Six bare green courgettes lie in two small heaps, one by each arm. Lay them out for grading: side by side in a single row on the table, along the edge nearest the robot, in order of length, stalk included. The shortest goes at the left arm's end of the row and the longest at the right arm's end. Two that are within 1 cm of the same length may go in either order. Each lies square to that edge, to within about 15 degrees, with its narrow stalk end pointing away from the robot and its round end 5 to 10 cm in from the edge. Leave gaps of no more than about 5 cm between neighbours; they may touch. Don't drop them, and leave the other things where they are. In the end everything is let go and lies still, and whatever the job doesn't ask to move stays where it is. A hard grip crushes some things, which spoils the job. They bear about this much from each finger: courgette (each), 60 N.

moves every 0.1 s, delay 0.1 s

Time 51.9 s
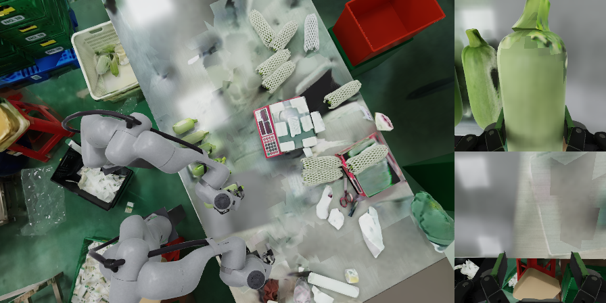C584 R530841156500600501544501410087e423725171 L497866224499600500546500411068e408751287

hold
hold
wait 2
L503514498
L506529497
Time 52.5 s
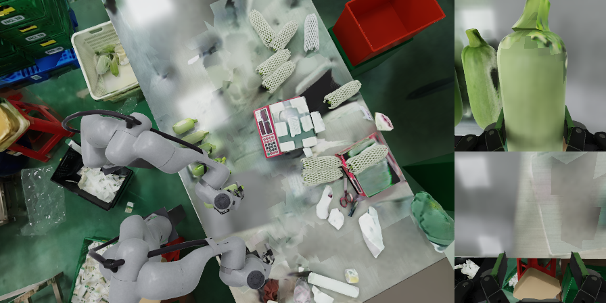C584 R530841156500600501544501410087e423725171 L497866224499600500546500411068e409752287

L507543496
L507552496
L507550496
L507544496
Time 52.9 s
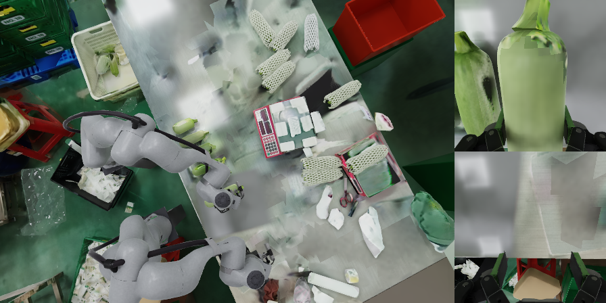C584 R530841156500600501544501410087e423725171 L497876224499600499544500410068e412756287

L507532496
L506523496502498499490
L504514498502498499490
L502510499502497499490
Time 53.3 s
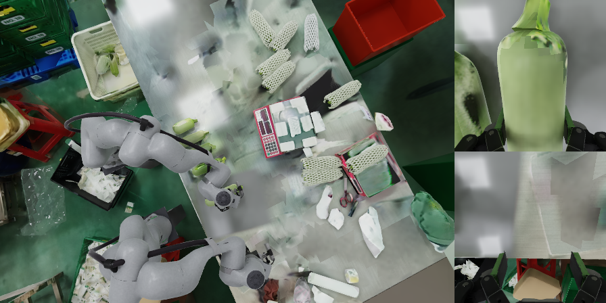C584 R530841156500600501544501410087e423725171 L497887224498600498543499410068e416761287

L503506500502497499490
L503504500502497498490
L503503500502497498490
L503503499502497499490
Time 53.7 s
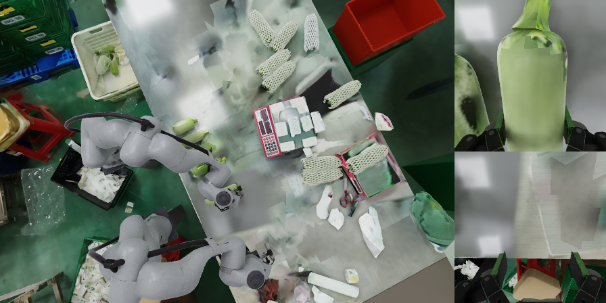C584 R530841156500600501544501410087e423725171 L497888224498600498543499410068e416762287

L502503499502497499490
L502503499502497499490
L502503499
L502501499
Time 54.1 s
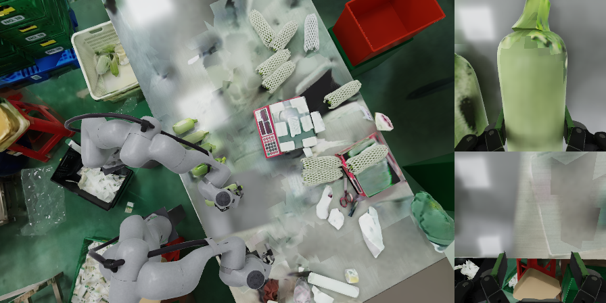C584 R530841156500600501544501410087e423725171 L497889224498600499545500411068e416762286

L503500500501499499514
L503499501500500500513
L502499501500500500513
L500500502500500500508
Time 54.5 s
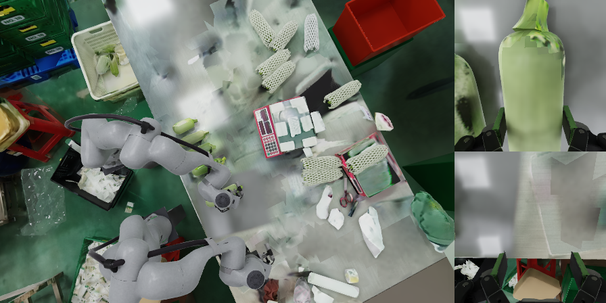C584 R530841156500600501544501410087e423725171 L498889223499600500546500411077e416762285

L496503502
L494504502
L494504502
L494504502
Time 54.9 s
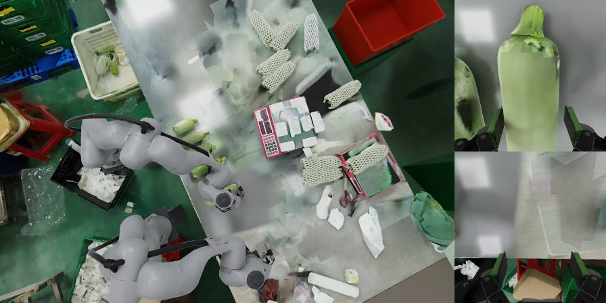C584 R530841156500600501544501410087e423725171 L499888223500600500546500411081e416762285

L495503502
L497502502
L499501502
L500488502
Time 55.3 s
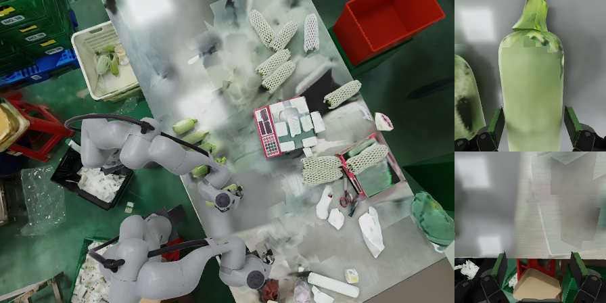C584 R530841156500600501544501410087e423725171 L498889224499600500546500411081e416762285

L500476501
L500453501
L499433501
L497419500
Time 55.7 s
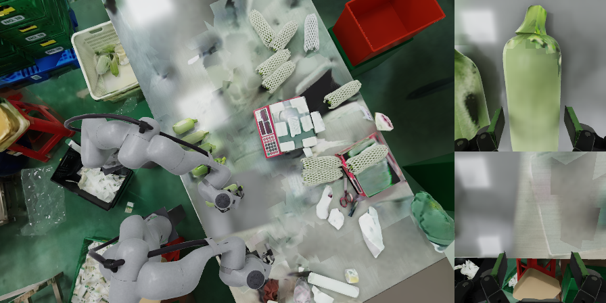C584 R530841156500600501544501410087e423725171 L499884224500600501546501411081e414760285

L495413499e467459502
L494414499498501502500e467462500
L493417498497502502500
L494428496497502502507
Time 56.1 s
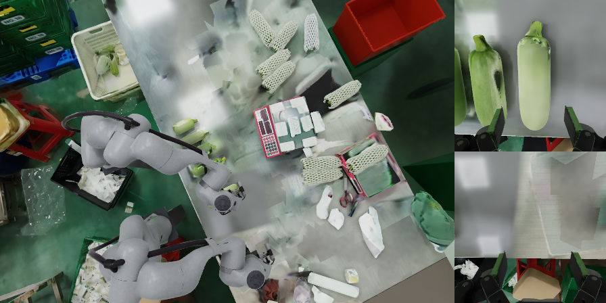C584 R530841156500600501544501410087e423725171 L499859225501600503547502412081e406749285

L495439495497502502507
L497462494496501503507
L498480493495501503500
L498493493495502504500
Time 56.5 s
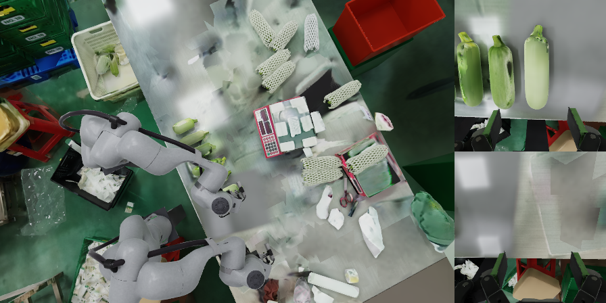C584 R530841156500600501544501410087e423725171 L498842226502600504547503412088e400743285

L498498492495502504500
L498498492495502503500
L499498491495502503500
L500498492496501502500
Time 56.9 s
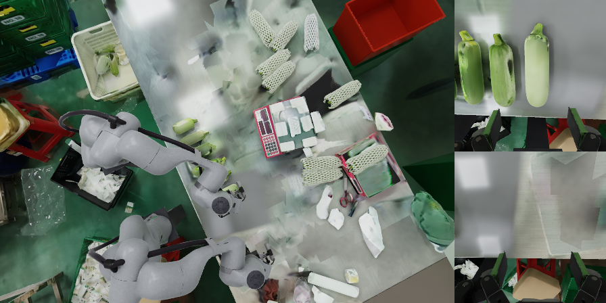C584 R530841156500600501544501410087e423725171 L498841226501600503546502411088e399742285

L502499495497501502500
L502500496
L502501497
L501501498
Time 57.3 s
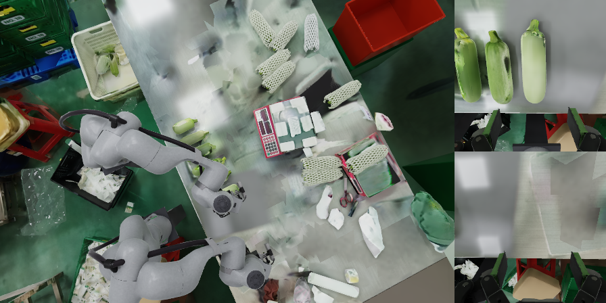C584 R530841156500600501544501410087e423725171 L498841224499600500545501411088e400743286

hold
hold
hold
hold
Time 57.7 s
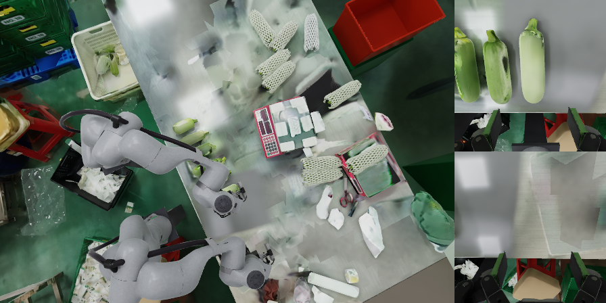C584 R530841156500600501544501410087e423725171 L498841224498600499545500411088e401743286

hold
hold
hold
hold
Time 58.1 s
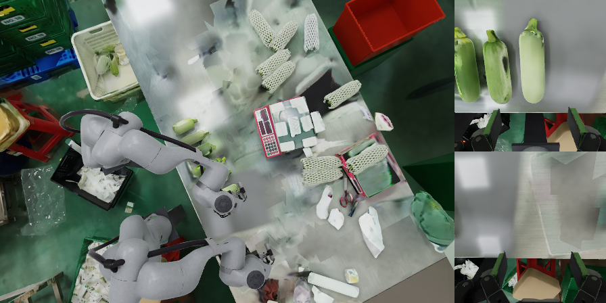C584 R530841156500600501544501410087e423725171 L498841224498600499545500411088e401743286

hold
hold
hold
hold
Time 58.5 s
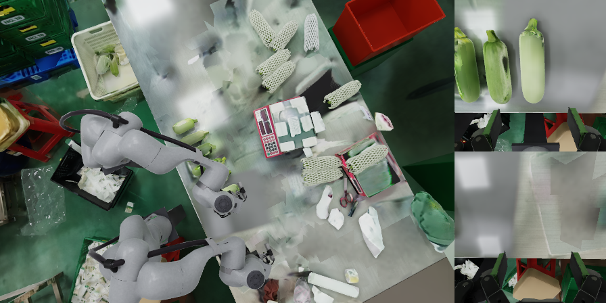C584 R530841156500600501544501410087e423725171 L498841224498600499545500411088e401743286

hold
hold
hold
hold
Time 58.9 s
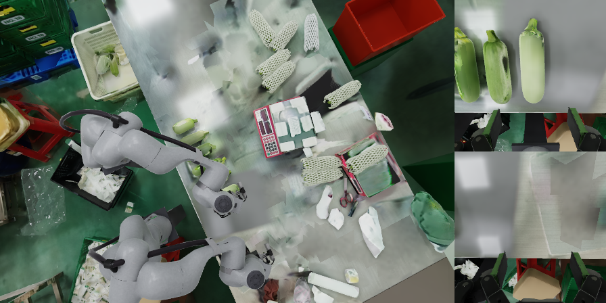C584 R530841156500600501544501410087e423725171 L498841224498600499545500411088e401743286

done
